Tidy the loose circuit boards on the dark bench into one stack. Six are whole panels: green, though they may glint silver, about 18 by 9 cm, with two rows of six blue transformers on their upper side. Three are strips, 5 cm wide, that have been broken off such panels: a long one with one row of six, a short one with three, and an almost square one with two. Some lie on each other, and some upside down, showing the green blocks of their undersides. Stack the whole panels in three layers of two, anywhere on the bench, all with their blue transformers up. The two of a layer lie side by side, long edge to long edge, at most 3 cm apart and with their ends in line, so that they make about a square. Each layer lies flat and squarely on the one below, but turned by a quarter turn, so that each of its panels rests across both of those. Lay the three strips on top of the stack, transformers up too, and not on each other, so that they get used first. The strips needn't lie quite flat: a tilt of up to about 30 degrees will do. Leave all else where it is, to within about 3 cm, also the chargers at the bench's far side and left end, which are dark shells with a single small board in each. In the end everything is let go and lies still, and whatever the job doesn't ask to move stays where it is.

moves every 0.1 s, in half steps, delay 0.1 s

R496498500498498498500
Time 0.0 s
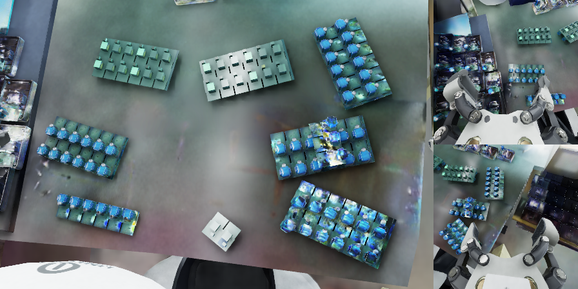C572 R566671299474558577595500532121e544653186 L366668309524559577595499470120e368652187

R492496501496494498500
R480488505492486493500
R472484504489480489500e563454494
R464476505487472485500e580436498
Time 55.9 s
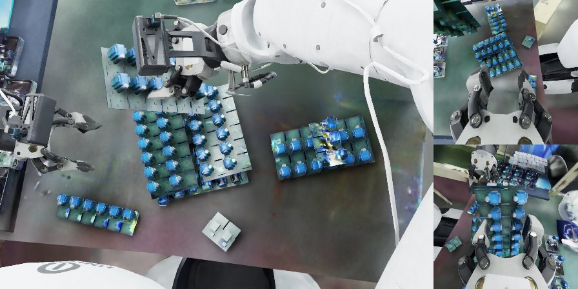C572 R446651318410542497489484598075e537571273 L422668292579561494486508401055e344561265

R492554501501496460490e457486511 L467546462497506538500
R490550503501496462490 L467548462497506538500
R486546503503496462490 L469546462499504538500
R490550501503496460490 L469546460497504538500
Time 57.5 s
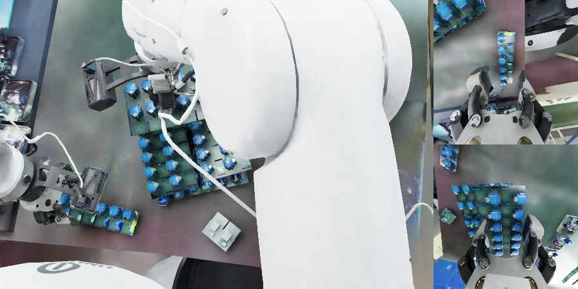C572 R443681320466594495477497597075e502570278 L404693273523596486478491403055e366555276

R498512500498498494490 L500502498500502502500
R500512500498500494490e504518506 L498502500
R502514500501500492490e506518506
R494510498500500494490
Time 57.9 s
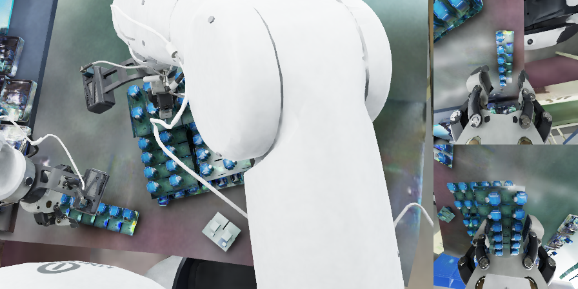C572 R443683320471596495477498597075e500572278 L404693272522597485477490403055e366556276

R496506500
hold
hold
hold
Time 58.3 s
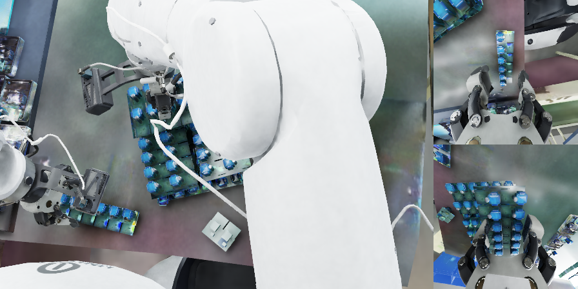C572 R442684321473596495477499597075e500573278 L404693273522597485477491403055e366556276

R494506496
R490510495
R486518495500498500490
R486524495e503532508
R490522495e509530509
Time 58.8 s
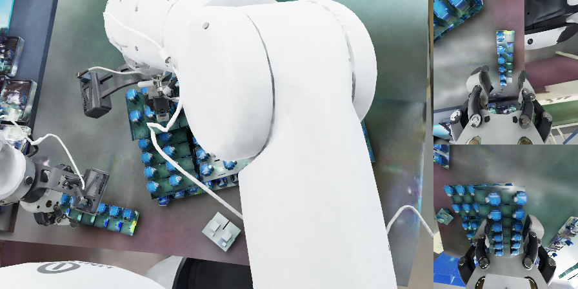C572 R441687320474596495476498597075e499575279 L404693273521597486477491403055e366556276

R494516496
R500506502498500502516
R502502502500500500516
R500500502500500500514
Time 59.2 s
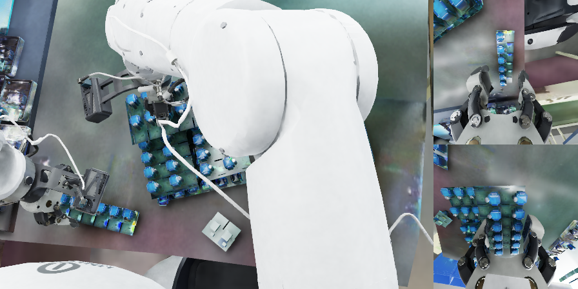C572 R440689320473596494476499597082e500579280 L404693273521597486477491403055e366556276

hold
hold
hold
hold
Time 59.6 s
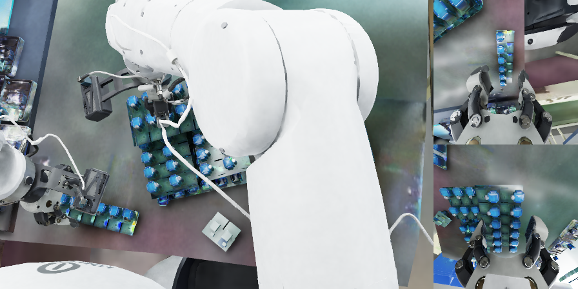C572 R440689320473596494476499597090e500578280 L404693273521597486477491403055e366556276

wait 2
R502492500
R502484500
R520472495500500500523
R539468493500500500523
R559474490502502500515e558468496
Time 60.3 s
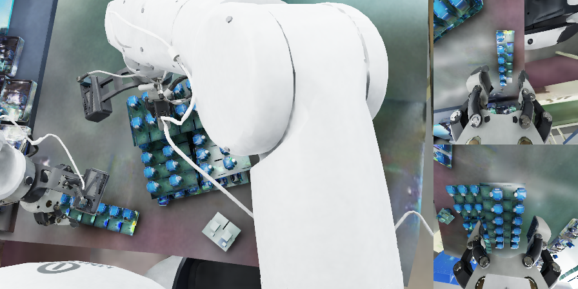C572 R442686318474596494475499597104e502576279 L404693273521597486477491403055e366556276

R569484487e567472495
R563490482
R563492484500502498500
R571496485
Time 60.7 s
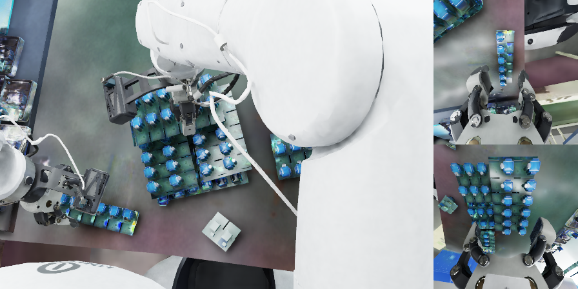C572 R454683316474596495475498597113e513570278 L404693273521597486477491403055e366556276

R575498483
R549498489
R549498489
R561498486500502498500
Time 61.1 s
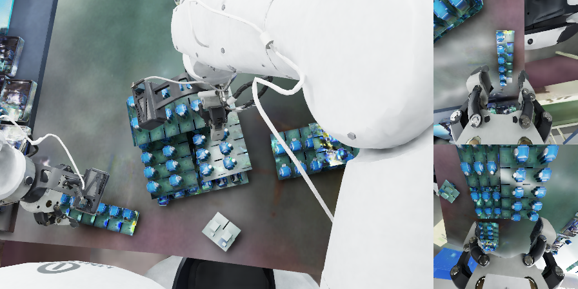C572 R466683313475597495475499597113e522566276 L404693273521597486477491403055e366556276

R577500483
R547498489e545500487
R547498489e549502485
R557498484500502500500
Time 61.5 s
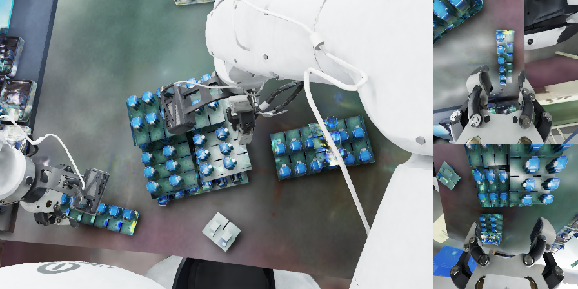C572 R478682311476597496476499597113e530565273 L404693273521597486477491403055e366556276

R574498481
R547498489
R547502487
R559504482500500498500
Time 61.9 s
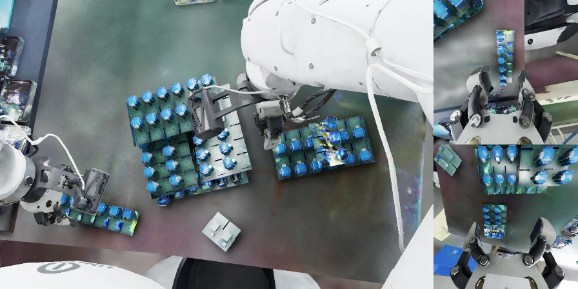C572 R488682308477597496476499597113e539564269 L404693273521597486477491403055e366556276

R572504481
R568506481e554506470
R567510483e552510470
R557512484500504500500
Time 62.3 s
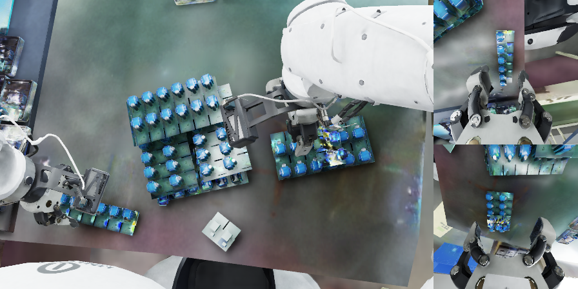C572 R502684305478598496476499597113e547564264 L404693273521597486477491403055e366556276

R533506490
R527504492
R529506492
R529508490
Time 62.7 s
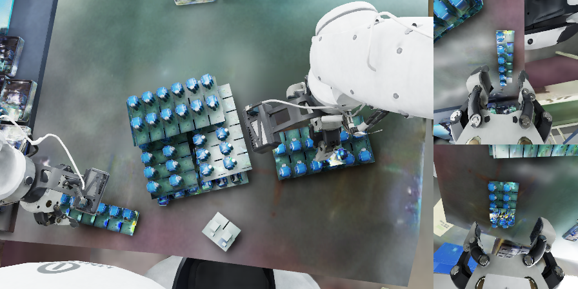C572 R509685303479598497477498597113e552565261 L404693273521597486477491403055e366556276

R523506492
R519504493
R515504493
R514502495
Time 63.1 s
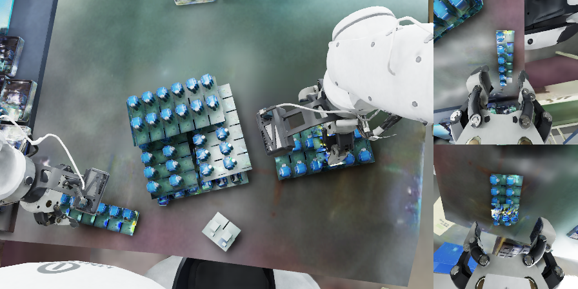C572 R514686302479598497477498597113e555566259 L404693273521597486477491403055e366556276

R512502495
R512504495
R512504495500502498500
R508502497e496494500
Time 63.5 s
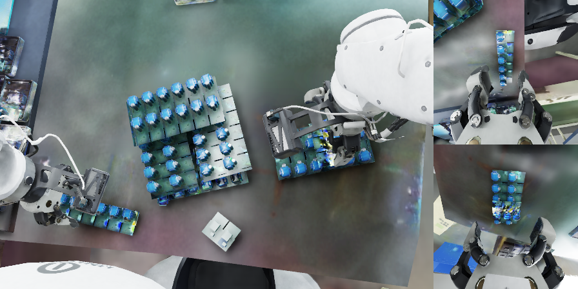C572 R516687301479598497477498597113e556566258 L404693273521597486477491403055e366556276

hold
hold
hold
hold
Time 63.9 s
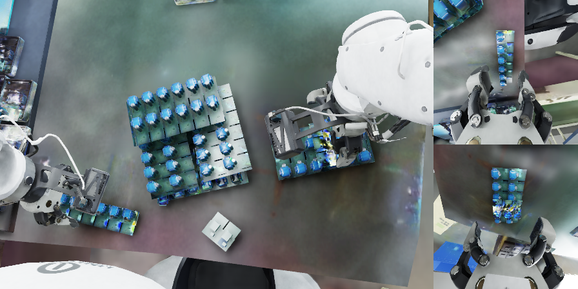C572 R517687301480598497477498597113e555566258 L404693273521597486477491403055e366556276

R502510500
R506520502500504502500
R510542505500506500500
R512558505500508500500
R508560501
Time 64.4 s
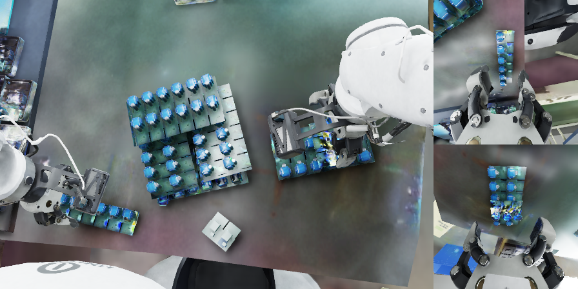C572 R518693302479598498481498598113e555569260 L404693273521597486477491403055e366556276

R504554500
R500536502
R500520500
R498508504500500500460
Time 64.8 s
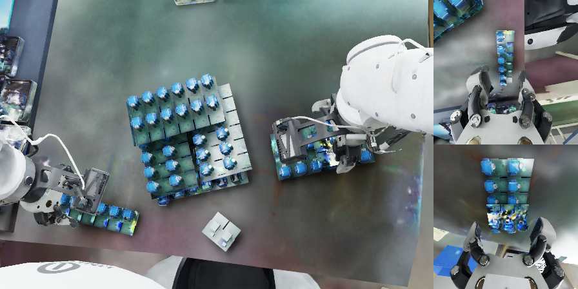C572 R519702301479598497482499598113e555575264 L404693273521597486477491403055e366556276

R498504502500500500460
R498502502500500500460
R500502502500500500460
R500500502500500500460
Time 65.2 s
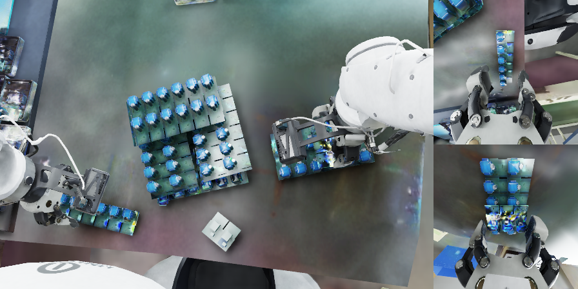C572 R519702301479598497482499598090e554576264 L404693273521597486477491403055e366556276

R500500502500500500460
R500494502
R500486502
R488470505
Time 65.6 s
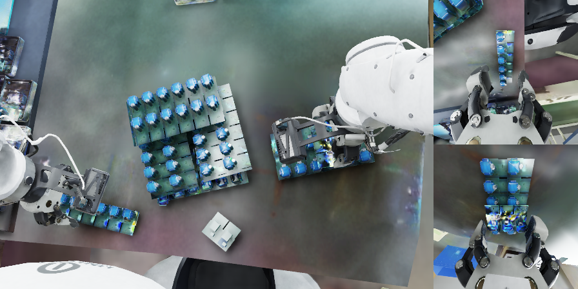C572 R518702302479598497482499598090e554575264 L404693273521597486477491403055e366556276

R475458506
R449450512
R431446517e482476505
R425452517502496500490e477482510
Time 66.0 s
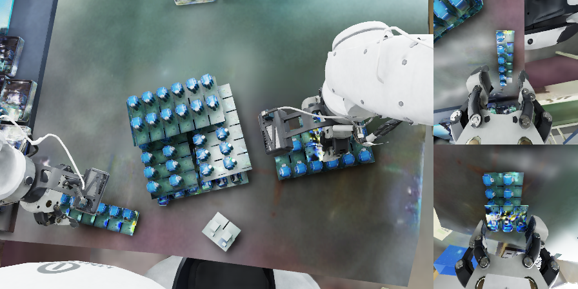C572 R512694303479598497483499599090e552571264 L404693273521597486477491403055e366556276

R429462517
R433468513
R433470515500496500490
R433470517
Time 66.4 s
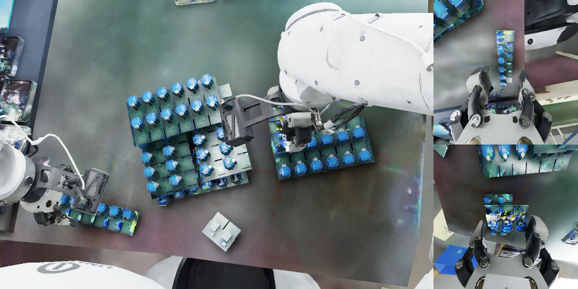C572 R498687306479598497482499598090e546567267 L404693273521597486477491403055e366556276

R432472519
R459482511
R459482511502496500490
R447478514
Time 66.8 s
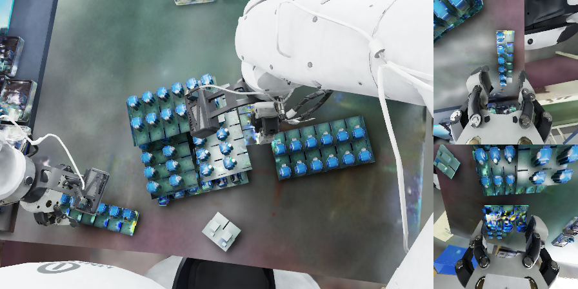C572 R486682308479598497480499598090e538565270 L404693273521597486477491403055e366556276

R430472519
R459482513e479502511
R459484511e479506511
R445480512500498500490
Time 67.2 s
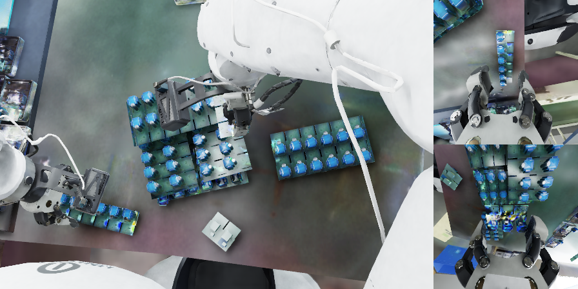C572 R476678311479598497479499598090e532564272 L404693273521597486477491403055e366556276

R429474517
R457484511
R457490511
R443490514
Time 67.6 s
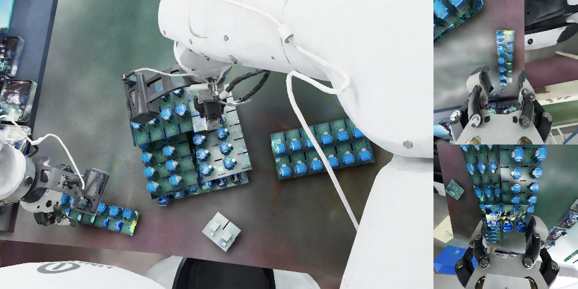C572 R465674313479598497479498598090e524564274 L404693273521597486477491403055e366556276

R433488515500496500490
R435498515
R437506516
R443508512e463530513
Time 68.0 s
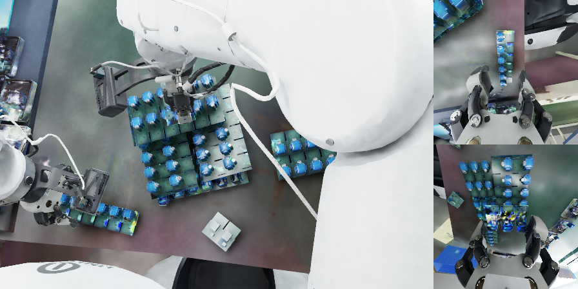C572 R453673316479598497478499597090e515566276 L404693273521597486477491403055e366556276

R469506508e483522509
R474506504
R471506506
R470506506
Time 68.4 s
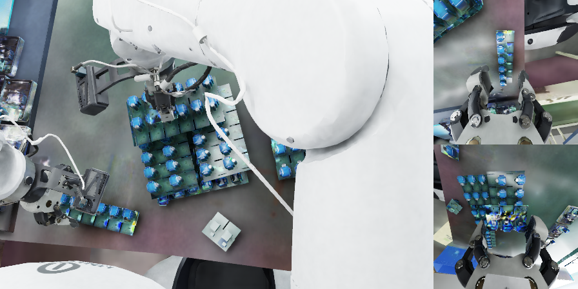C572 R446675318479598497477499597090e510570278 L404693273521597486477491403055e366556276

R478506504
R484504503500498500490
R486502503
R488502505
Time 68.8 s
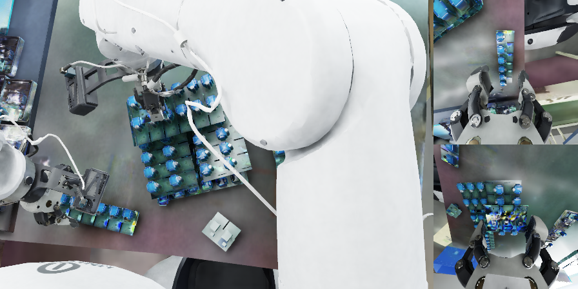C572 R441676319479598496477499597090e506573279 L404693273521597486477491403055e366556276

R488502503
R488502503
R488502503
R492502501
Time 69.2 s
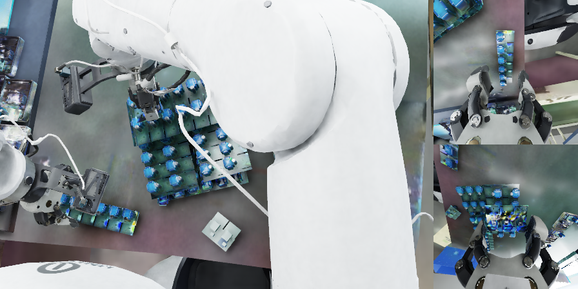C572 R439676319479598496477499597090e504574279 L404693273521597486477491403055e366556276

hold
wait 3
R496500498
R494502496
R490512493500502500490
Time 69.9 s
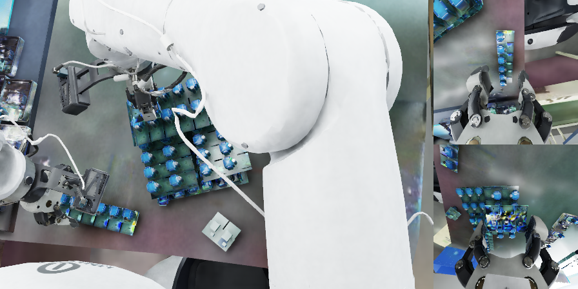C572 R438677319479598496476499597090e503574279 L404693273521597486477491403055e366556276

R491520489500504500490
R495528492
R500532494
R502526498
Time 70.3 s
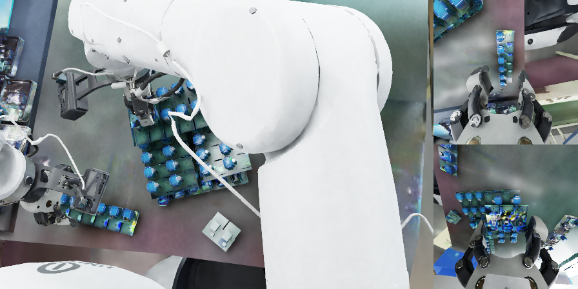C572 R436680318479598497478498598090e502576280 L404693273521597486477491403055e366556276

R502516500
R502506502500500500516
R502502502500500500516
R502502502500500500514
